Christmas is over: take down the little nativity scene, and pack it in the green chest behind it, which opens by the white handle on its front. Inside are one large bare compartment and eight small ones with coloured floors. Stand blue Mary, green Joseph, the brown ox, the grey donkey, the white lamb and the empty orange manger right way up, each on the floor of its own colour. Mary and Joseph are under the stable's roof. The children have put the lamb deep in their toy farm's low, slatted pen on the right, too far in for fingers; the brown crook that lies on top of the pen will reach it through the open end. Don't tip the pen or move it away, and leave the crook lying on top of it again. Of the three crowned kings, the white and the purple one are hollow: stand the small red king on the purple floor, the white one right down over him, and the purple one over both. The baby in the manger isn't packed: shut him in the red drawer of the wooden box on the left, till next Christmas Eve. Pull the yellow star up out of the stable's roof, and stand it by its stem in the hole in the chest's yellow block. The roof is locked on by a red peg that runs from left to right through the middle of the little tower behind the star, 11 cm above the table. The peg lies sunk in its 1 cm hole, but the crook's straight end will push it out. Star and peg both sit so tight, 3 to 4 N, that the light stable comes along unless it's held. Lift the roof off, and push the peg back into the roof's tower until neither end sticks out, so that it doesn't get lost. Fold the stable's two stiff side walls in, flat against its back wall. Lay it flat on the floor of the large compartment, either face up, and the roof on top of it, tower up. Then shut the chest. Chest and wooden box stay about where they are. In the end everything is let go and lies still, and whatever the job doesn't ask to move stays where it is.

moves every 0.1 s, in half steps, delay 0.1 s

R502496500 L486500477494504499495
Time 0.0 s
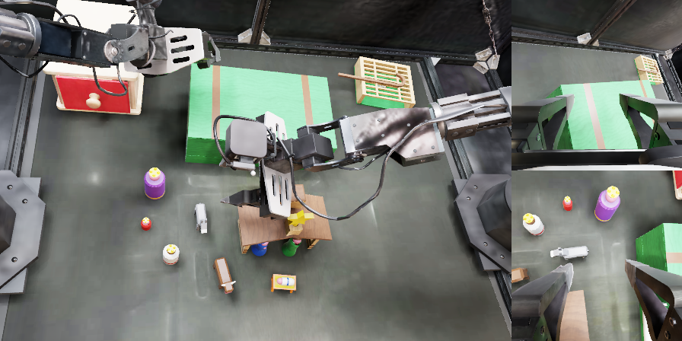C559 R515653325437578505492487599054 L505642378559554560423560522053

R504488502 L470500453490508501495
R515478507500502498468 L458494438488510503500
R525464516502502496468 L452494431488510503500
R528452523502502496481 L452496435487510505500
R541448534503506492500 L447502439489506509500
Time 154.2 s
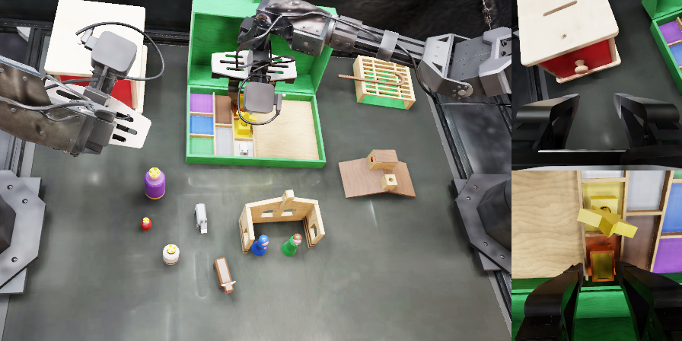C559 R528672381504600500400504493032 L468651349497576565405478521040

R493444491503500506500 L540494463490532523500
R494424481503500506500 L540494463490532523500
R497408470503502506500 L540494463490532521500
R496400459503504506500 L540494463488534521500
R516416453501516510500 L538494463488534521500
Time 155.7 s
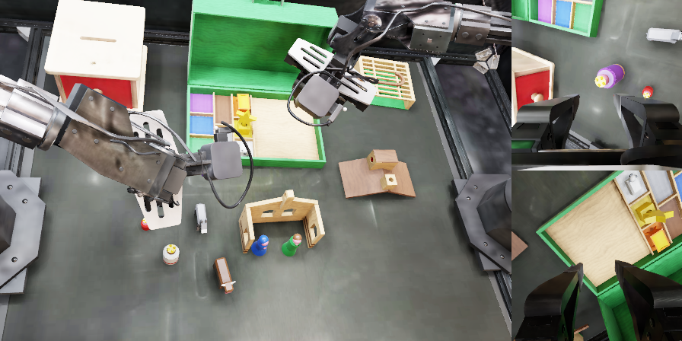C559 R553651363489599499414491550032 L488651326498588548478453586040

R560484455491540511500 L540496463489536513500
R560484455491540511500 L540498462487536513500
R560486455491538509500 L540498462487536513500
R560488457489538509500 L542496462487538513500
R558488457489540511500 L540498462487538513500
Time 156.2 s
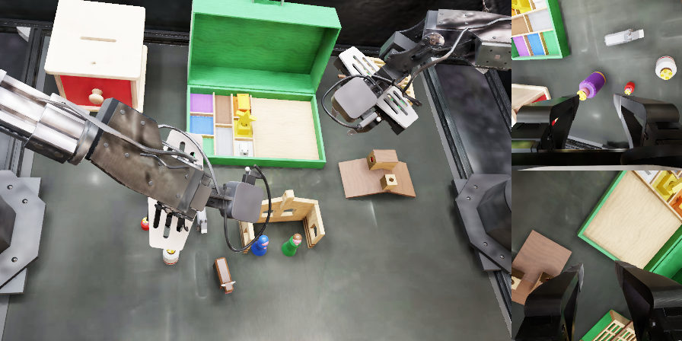C559 R566648355482598498432489573032 L494652320497591542508459591040

R558490459487540509500 L540498462487538511500
R558490457487538509500 L540498462487536509500
R560492459487538509500 L540498462487538509500
R560492459487540509500 L540498460487538509500
R560494459485540507500 L540498460487538509500
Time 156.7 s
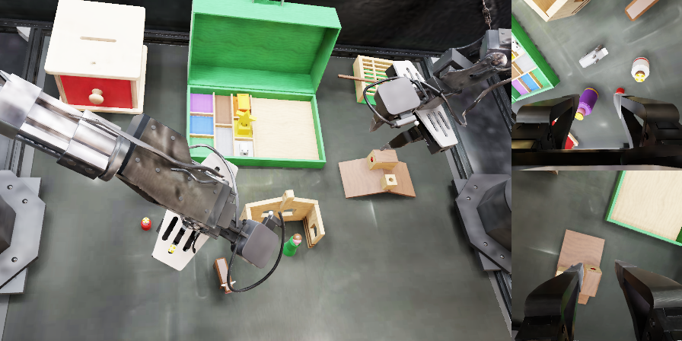C559 R581644346473596496462493592032 L502654313497594534545471585040

R560494459485538507500 L540498460485538509500
R551498465486532505500 L540498460485538509500
R545498470488528503500 L540498460485538507500
R526504480492516501500 L540496460485538507500
R511506489496506500500 L540496460485540507500
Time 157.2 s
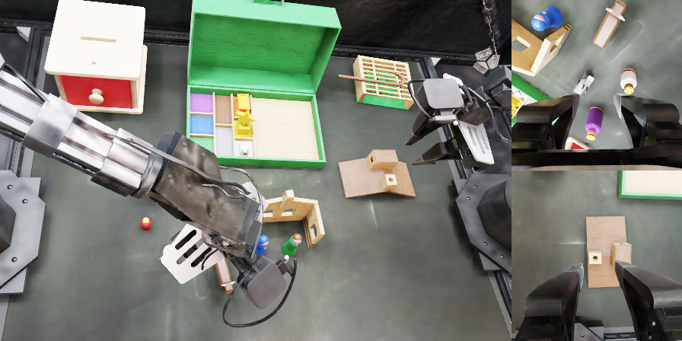C559 R592642340466594496487500599032 L508656306496596528570483570040

R503508494 L540498460486540505500
R498508496 L540498460486538505500
R498510496 L538496459486538505500
R498510498 L536494461486536505500
R496508496 L529492471488524501500
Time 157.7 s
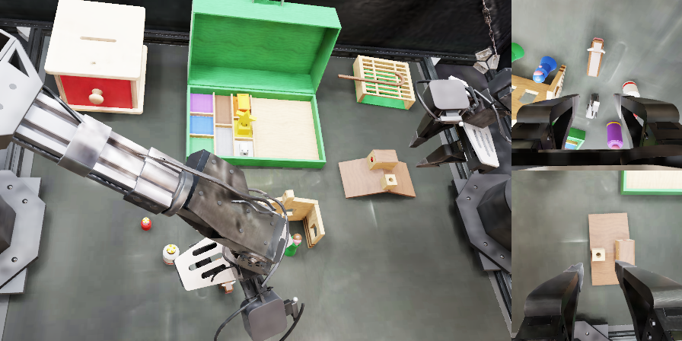C559 R593641339465594495489501599032 L515658300494598521589495545040

R498506498 L520498482492512497500
L513504489494506495500
L513506491494506495500
L511504493494504495500
L507506493494504495500
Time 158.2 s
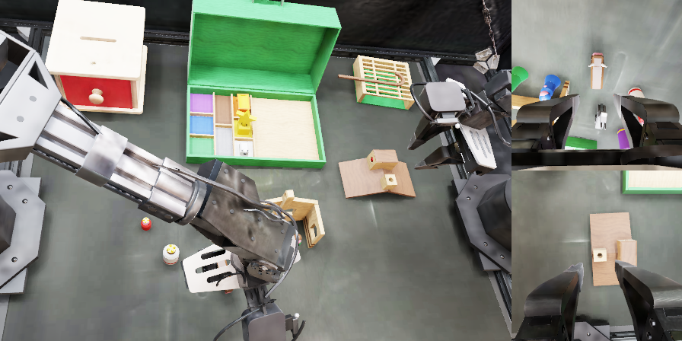C559 R593642339466594495489502599032 L518661297494598518595500533040

L507508495494502497500
L504508496
L502502496
L502496498
L500494498
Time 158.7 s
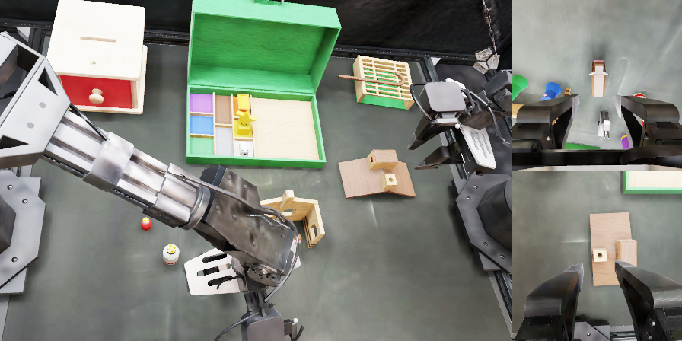C559 R593642339466594495489502599032 L519663296494598517595500530040

L502492500
L502492498
L502492500
L502492500
L502492502
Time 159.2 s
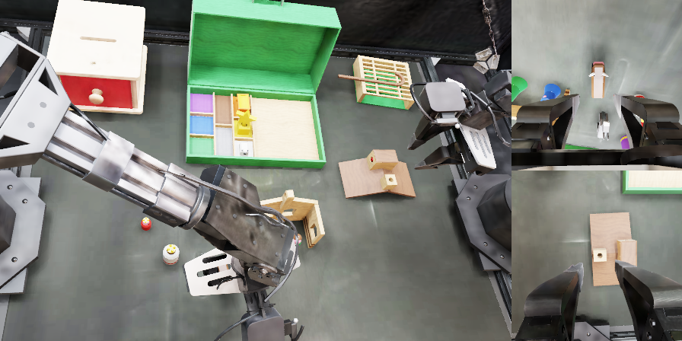C559 R593642339466594495489502599032 L519664296494599516595500531040

L500494500
L502494498
hold
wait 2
L496500500500490500500
L492502501500480500500
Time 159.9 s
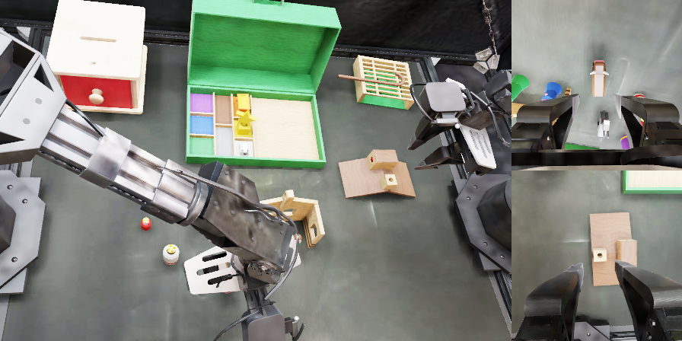C559 R593642339466594495489502599032 L519663296495599516595500532040

L487516505500478502500
L487524505500480502500
L491522505502488502500
L493524505502494502500
L493528505
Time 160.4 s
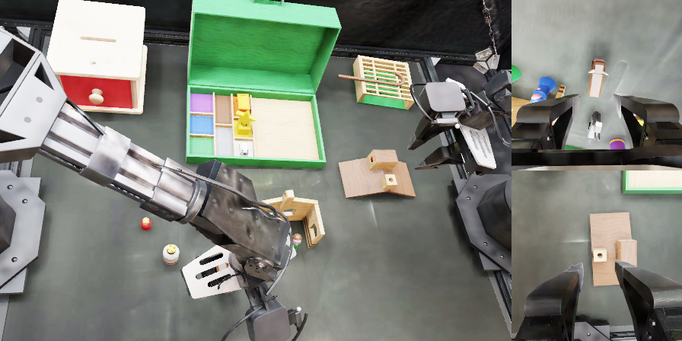C559 R593642339466594495489502599032 L518664297494599515590499543040

L493532505
L493532507
L493532507
L493530507
L493528505
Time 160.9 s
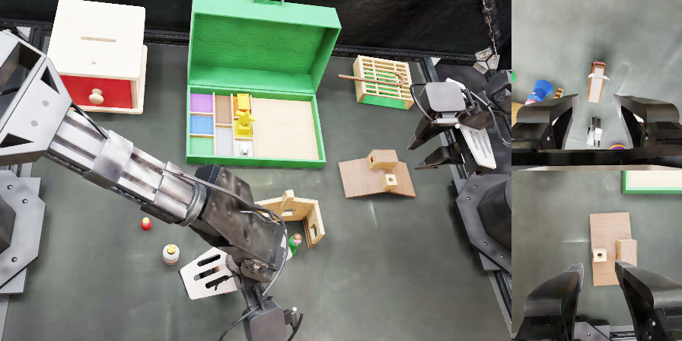C559 R593642339466594495489502599032 L517668297495599515590499543040

L494522503
L492518503
L494514503
L496514504
L494514501
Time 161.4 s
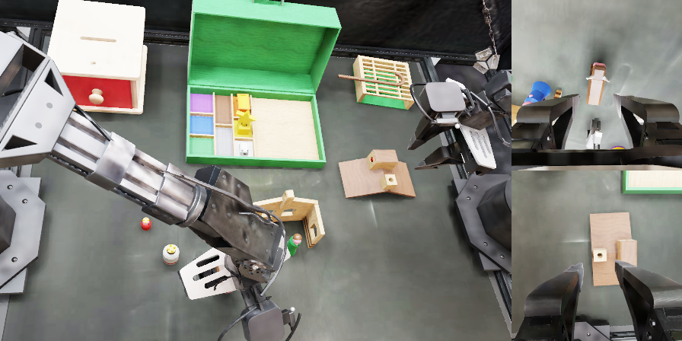C559 R593642339466594495489502599032 L517669297494599515590499543040

L496510502
L498506502
hold
hold
hold
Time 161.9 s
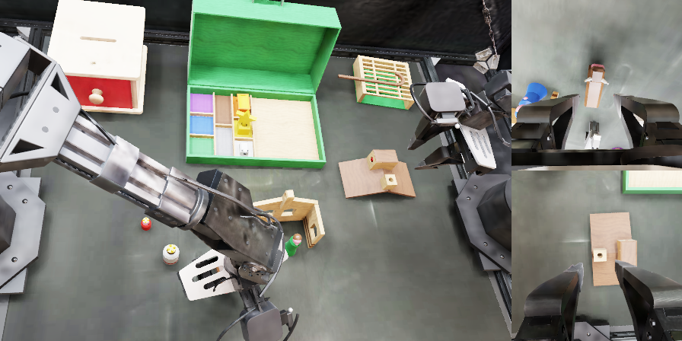C559 R593642339466594495489502599032 L517671298493599515590500543040

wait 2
L500500500500500500468
L500500500500500500468
L500500500500500500480
L500500500500500500491
L500500500500500500491
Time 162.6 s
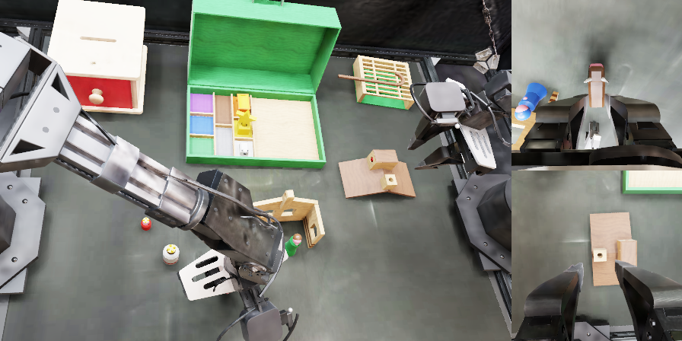C559 R593642339466594495489502599032 L517671298493599515590500543018

L502498500500500500491
L500468500
L500440502
L482410518498504498490
L465394535497506494490
L448396559494508495490
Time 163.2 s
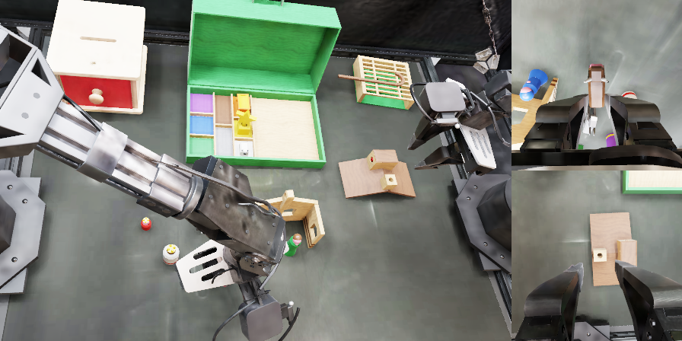C559 R593642339466594495489502599032 L514662300492598516590501543018

L441408575496510498490
L452434580498510498490
L467454577498510498490
L475466574498512498490
L483478551498508500490
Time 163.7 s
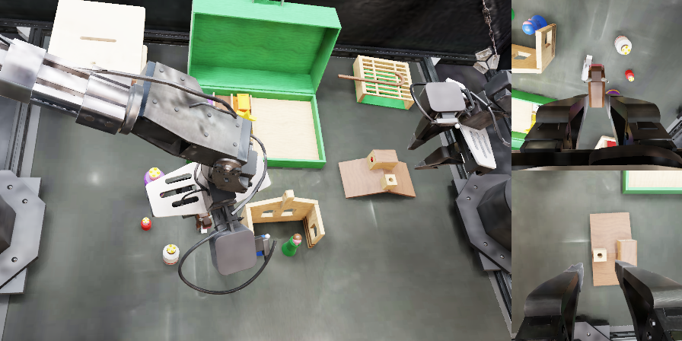C559 R593642339466594495489502599032 L505646316495599514593500536018

L487484553500508500490
L490486559500512500490
L489482575498510498490
L493484556
L497488556500506498490
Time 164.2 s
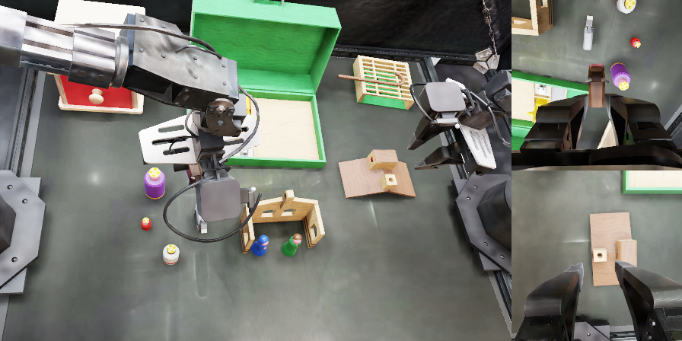C559 R593642339466594495489502599032 L502643330495599513595501530018

L504488561500512498490
L505486579500512496490
L504490561500506498490
L509498559500508498490
L516500564500512498490
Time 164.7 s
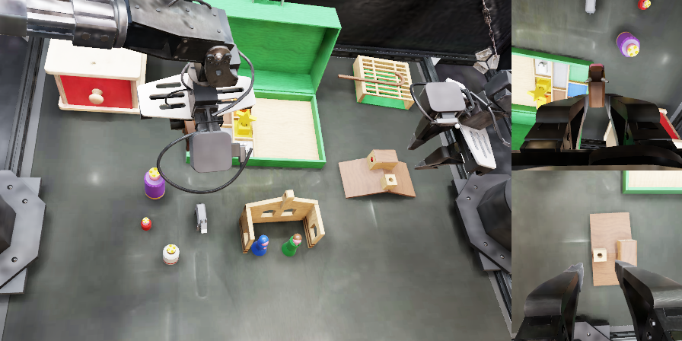C559 R593642339466594495489502599032 L501641344496599514597501524018

L517500580502512498490
L511500559502506498490
L515504558502506498490
L522508564502510498490
L523512578502510498490
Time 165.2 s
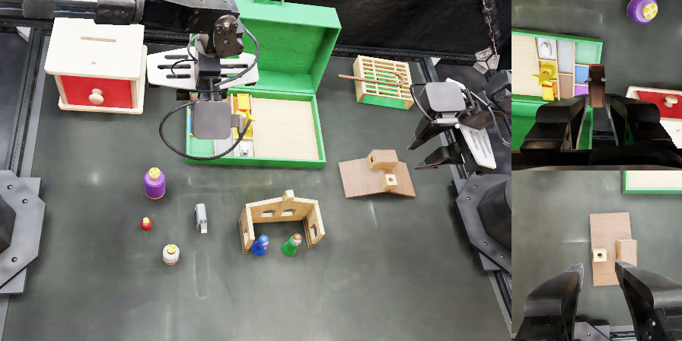C559 R593642339466594495489502599032 L503642357497599515599501517018

L517508558500508498490
L525518551500508498490
L535526551502508498490
L541532560502508498490
L541536556502508500490
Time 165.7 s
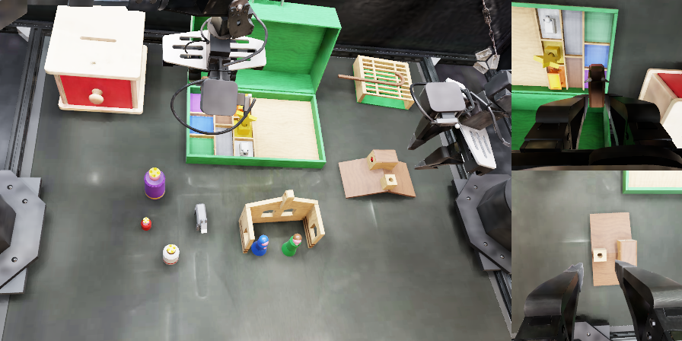C559 R593642339466594495489502599032 L507647371498599515599501511018

L540536548502506498490
L537534538502506498490
L533526529502506498490
L524514518
L517514514
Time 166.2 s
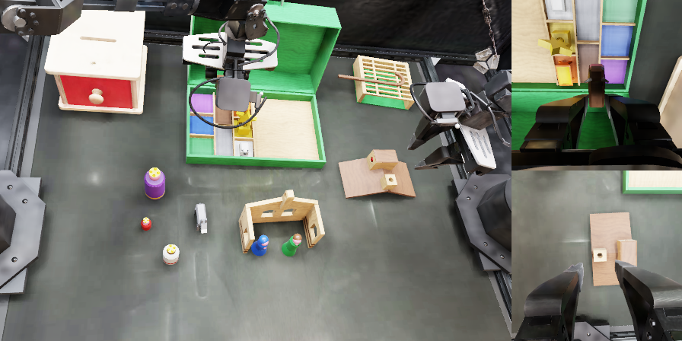C559 R593642339466594495489502599032 L514656379498599516600501508018

L513514509
L511516509
L509512509
L509510507
L507508507
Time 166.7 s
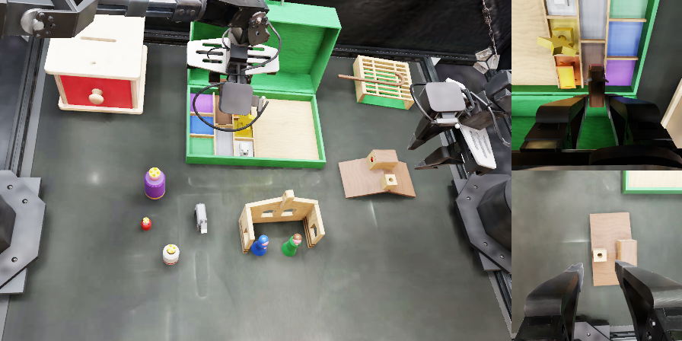C559 R593642339466594495489502599032 L515660381498599516600501508018

L508510505
L508510505
L504504504
L504500502
L504496502
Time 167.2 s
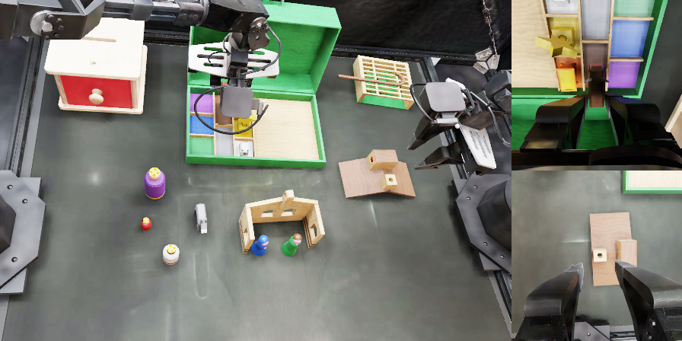C559 R593642339466594495489502599032 L516662381498599516600501507018

L502496500
L504496500
L504496500
L502496500
L502496500
L504496500
L504494502
L502496500
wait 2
L498510498
L501520494
L497520494502502500490
L495524491
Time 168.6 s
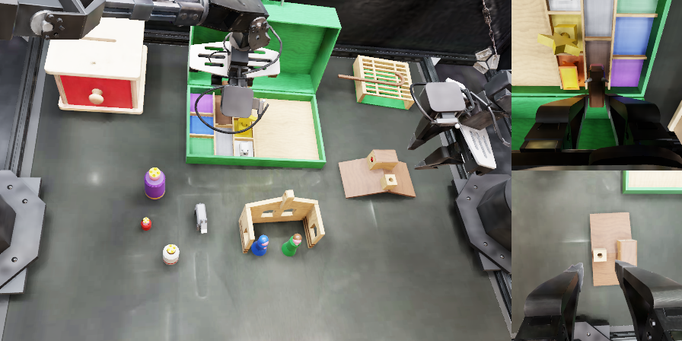C559 R593642339466594495489502599032 L517663382500598517600499506018

L495528491
L497528492
L495528491
L497528490
L497528492
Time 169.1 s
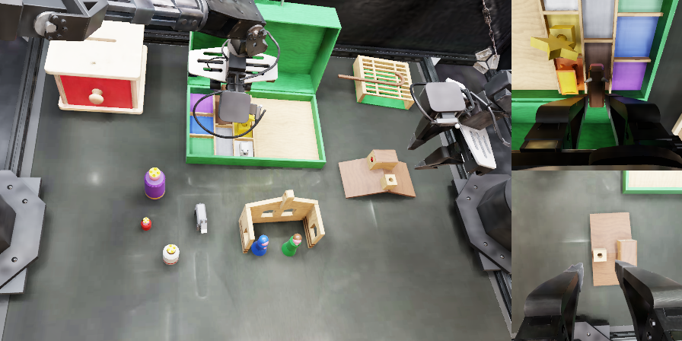C559 R593642339466594495489502599032 L517666382500598518600499506018

L497528494
L495522491
L495516491
L495514489
L497514490
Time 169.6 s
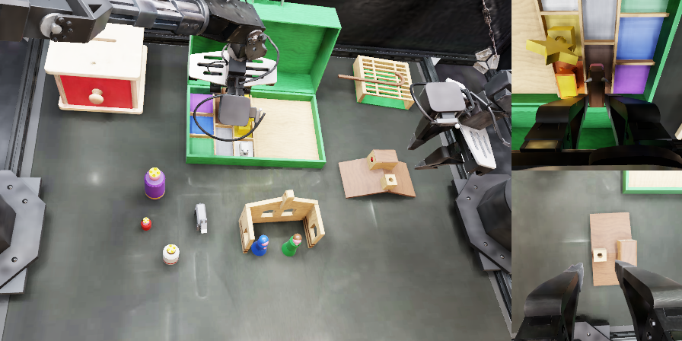C559 R593642339466594495489502599032 L517668382500598518600499505018

L495514491
L495514491
L497508492
L499506494
L498502496
hold
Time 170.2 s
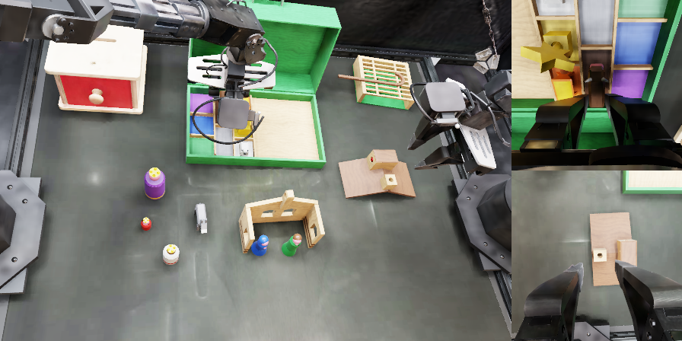C559 R593642339466594495489502599032 L517669381499598518600500506018

hold
hold
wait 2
L502500500500500500514
L500500502500498500510
L500500500500500500507
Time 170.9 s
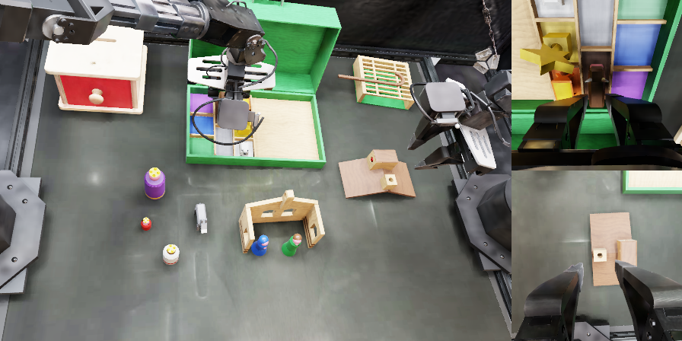C559 R593642339466594495489502599032 L516669381499598517600500506020

hold
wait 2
L506468501502500498500
L510438499503500494500
L512422497505500492500
L512416497505500492500
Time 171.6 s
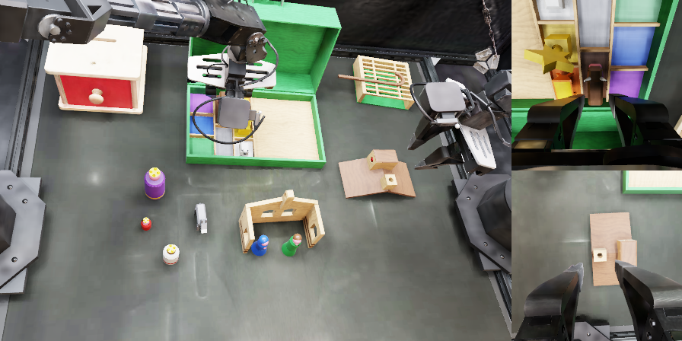C559 R593642339466594495489502599032 L516666380498599517600501506028

L508442499
L508464503
L502462480500498496500
L494450455
L492446433498498498500
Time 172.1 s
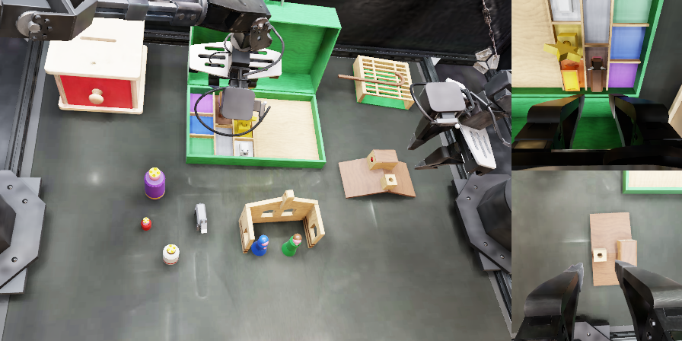C559 R593642339466594495489502599032 L517658378499598518600500507028

L491454423498496498500
L489460425
L487470422500496498511
L485480420500496498511
L487486420500496498507
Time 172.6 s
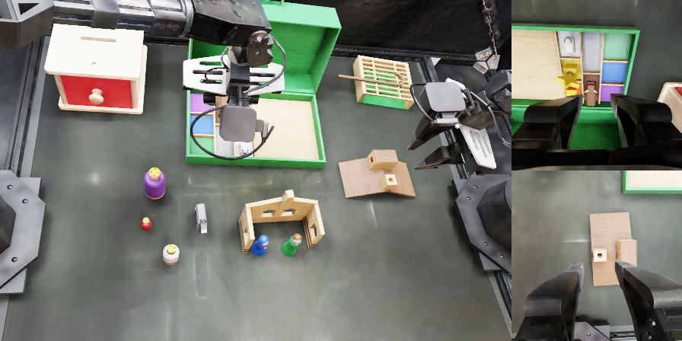C559 R593642339466594495489502599032 L515650361500599517600499509034

L487492420
L487498420500496500500
L487500422
L487502422500496500500
L487504420
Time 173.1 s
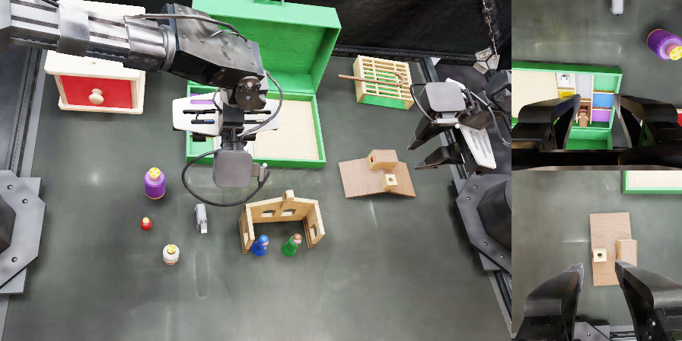C559 R593642339466594495489502599032 L512650343499599517599499512038

L487506420500496500500
L489506421500496500500
L489506429
L490506439500498498500
L490504451500496498500
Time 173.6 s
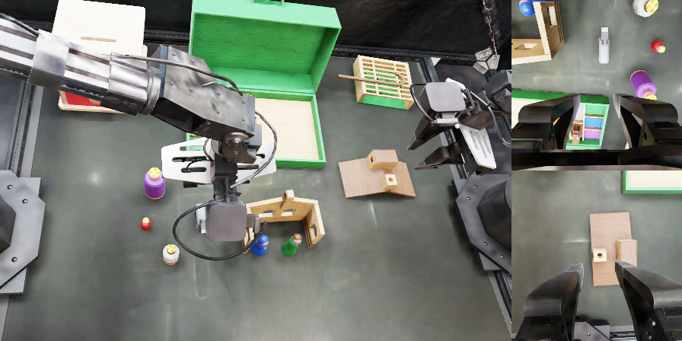C559 R593642339466594495489502599032 L510652326498599517599499515038

L494502473
L497512488
L496520496500498502500
L496524496
L494526495
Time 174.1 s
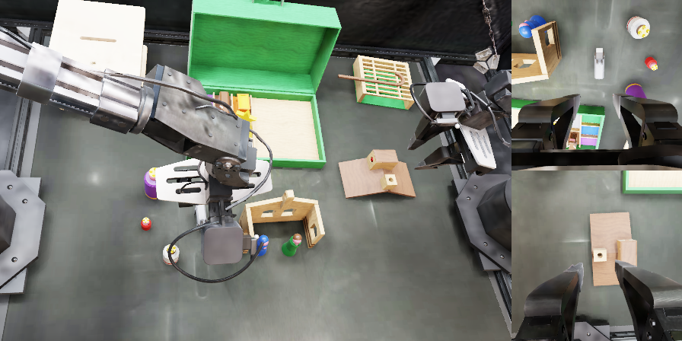C559 R593642338466594495489502599032 L509653321499599517599498516038

L496524496
L496524496
L496524496
L496522496500500504500
L496516498
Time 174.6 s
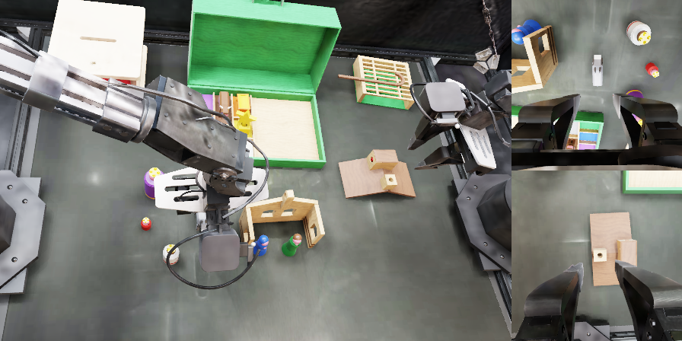C559 R593643338466594495489502599032 L509657319499599517599499516038

L498512500
L498508500
L498506500
L498506500
L498506502
L498506500
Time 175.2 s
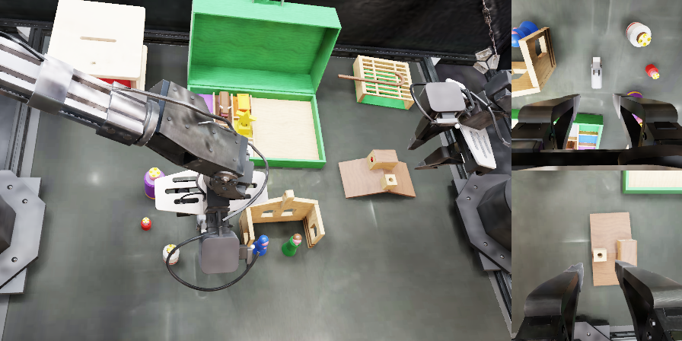C559 R593643338466594495489502599032 L509658319498599517599500516038

L498504500
hold
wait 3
L500516504
L499532508
L499538510
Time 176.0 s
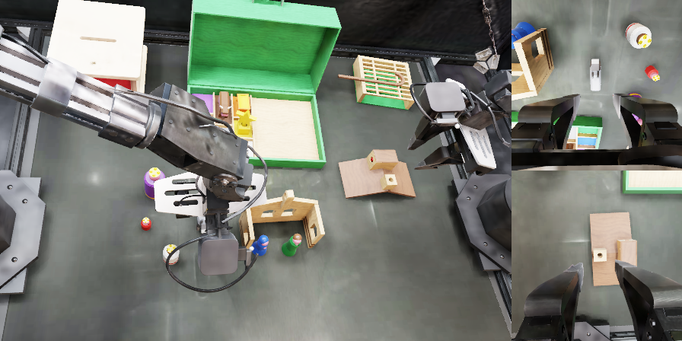C559 R593643338466594495489502599032 L508661319497599516599500516038

L499534512
L499528512
L499518510
L497516508
L499514508
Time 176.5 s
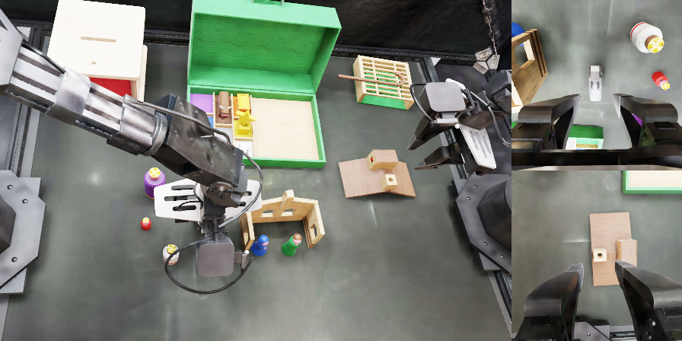C559 R593643338466594495489502599032 L508667320497599516599500516038

L499516508
L499516508
L497516508
L499512508
L499506508
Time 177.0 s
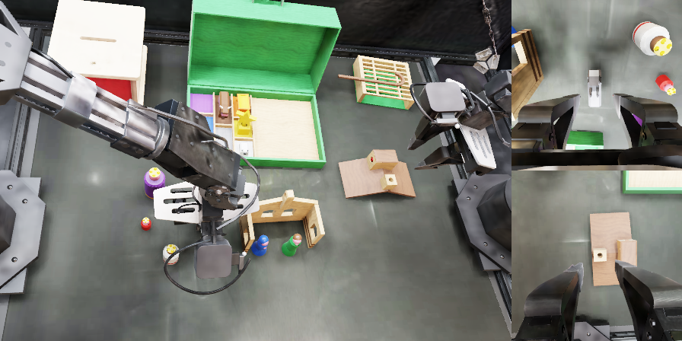C559 R593643338466594495489502599032 L508670321497599516599500516038

L499502506
L500500504
L500500504
L500500504
hold
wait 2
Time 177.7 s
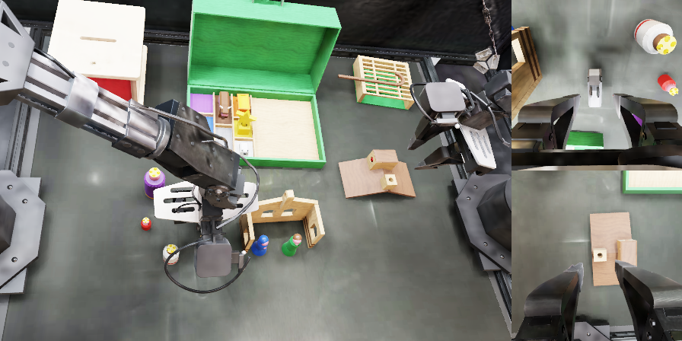C559 R593643338466594495489502599032 L508671321497599516599500516038

hold
L498500500502500500469
L498500500502500500469
L500500500500500500481
L502500500500500500493
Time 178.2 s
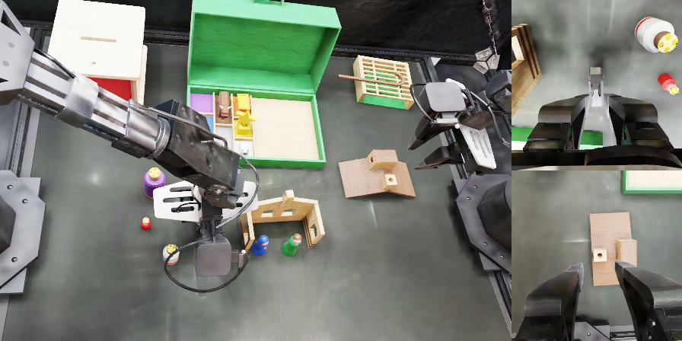C559 R593643338466594495489502599032 L508671322497598517599500517015

L500498498500500500493
L502500498500500500493
L502470500
L502440500
L513436531500502498490
L523448558499504494490
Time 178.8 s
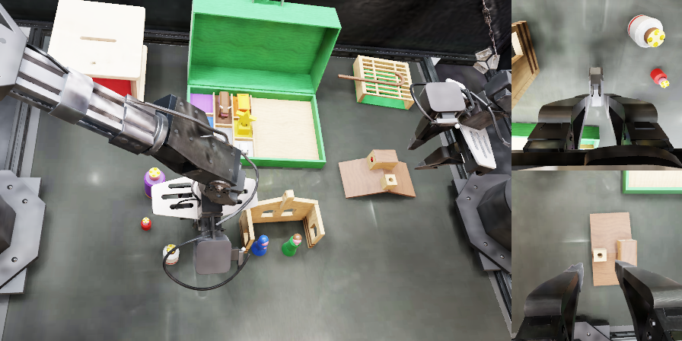C559 R593643338466594495489502599032 L507667322495598517599502516015

L525462577498504496490
L526468583499504494490
L529474581500504496490
L528478583500504496490
L521484556
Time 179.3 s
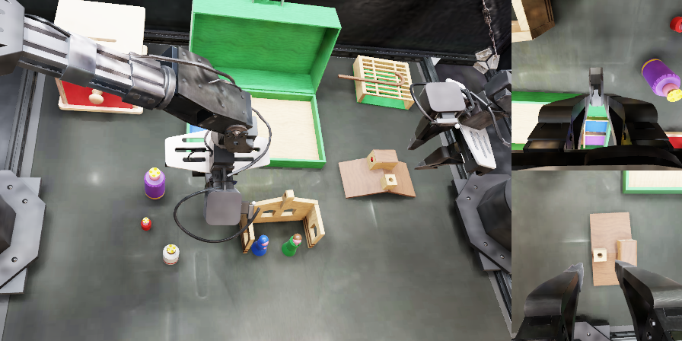C559 R593643338466594495489502599032 L511661338497599516599501512015

L519484556500502498490
L522484562500506498490
L522484566500506498490
L518484568
L519486556500502498490
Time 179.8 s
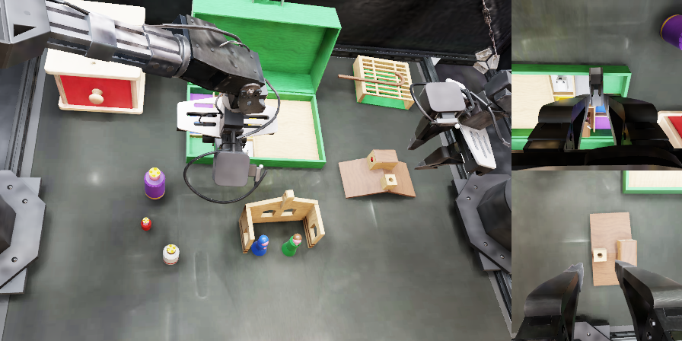C559 R593643338466594495489502599032 L514659350497599516600501509015

L518486544
L515488534500504496490
L512498525
L512504519
L511508515
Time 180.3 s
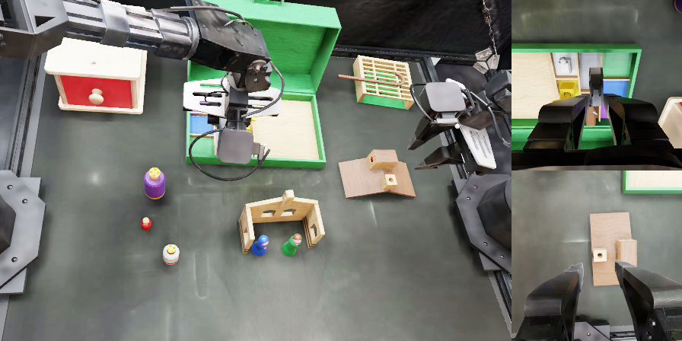C559 R593643338466594495489502599032 L515659359497599516600501507015

L511504515
L511504515
L511504515
L509506515
L509498511
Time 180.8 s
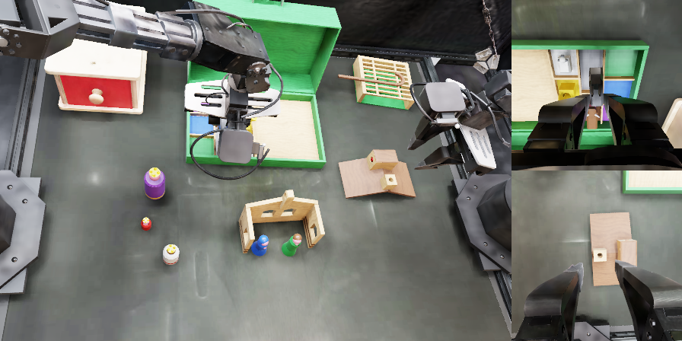C559 R593643338466594495489502599032 L516662361498599516600501507015

L509496509
L509492507
L507490507
L508488505
L507490507
L506492505
